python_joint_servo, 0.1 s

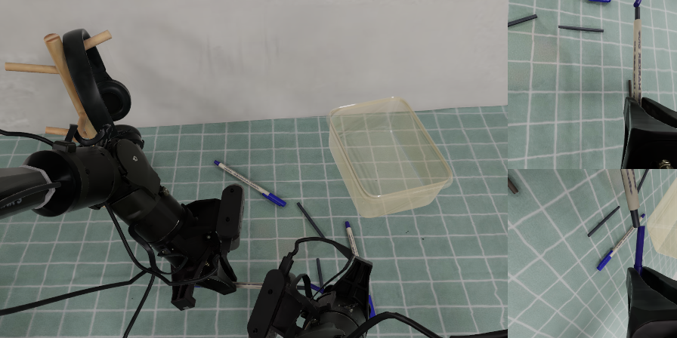R joints 73 106 -54 -47 56 44, 213 -59 111, 53 -26 -80, 70 -39 60, 6. L joints -20 107 -57 -38 55 98, 248 91 104, -22 -48 -85, -97 8 21, 8. Camera 35 38 641, 60 2 -80, -1 -100 -4
right.servo_j([1.275, 1.857, -0.946, -0.820, 0.974, 0.760])
right.gripper.move(0.006)
left.servo_j([-0.352, 1.861, -0.993, -0.672, 0.955, 1.704])
left.gripper.move(0.008)

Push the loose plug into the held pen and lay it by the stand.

right.servo_j([1.285, 1.872, -0.970, -0.825, 0.969, 0.769])
right.gripper.move(0.000)
left.gripper.move(0.000)
